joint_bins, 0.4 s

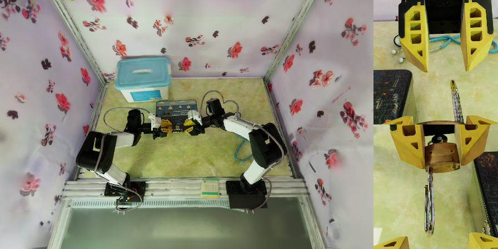R joints 27 95 55 -7 -58 -43, 277 -4 148, -7 92 -39, 100 8 0, 34. L joints -13 90 30 39 70 23, 276 78 151, 9 -99 -12, -100 -9 -4, 29. Camera -165 -3 950, 50 -1 -87, -1 -100 0

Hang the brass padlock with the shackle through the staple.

128 128 128 128 128 128 95 128 128 128 128 128 128 53
